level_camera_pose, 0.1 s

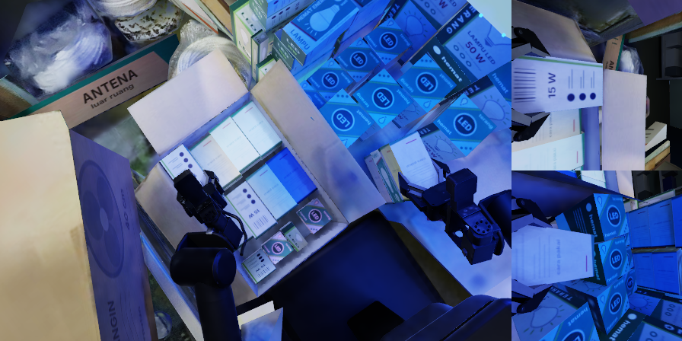R 363 971 91, -31 64 70, 91 0 41, 68. L -150 1088 69, -39 77 51, 80 0 60, 67. Camera 1175, 0 100 9, 100 0 0
R591743273469564570591500541068 L463772267461577551580500560067

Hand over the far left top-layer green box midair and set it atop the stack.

R591746272469564570591501540064 L463772267461577551580500560064
